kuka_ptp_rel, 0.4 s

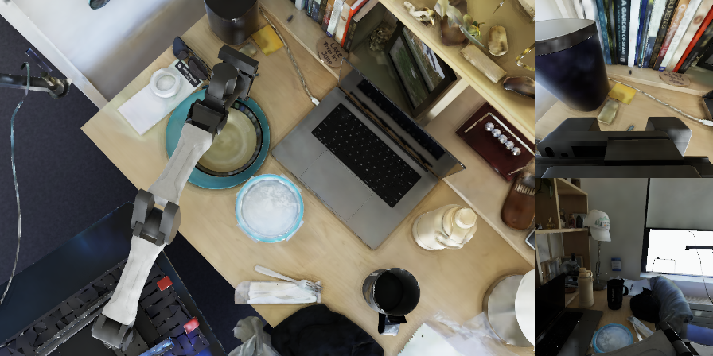R joints 29 164 150 -18 4 2, 624 338 29, 77 35 -53, 42 -91 0, 25. Camera 366 -99 1454, 10 13 -99, 80 -60 0

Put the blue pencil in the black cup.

PTP_REL {A1 -0.01, A2 0.20, A3 0.75, A4 -0.69, A5 -0.06, A6 0.07}
GRIP(25.9)
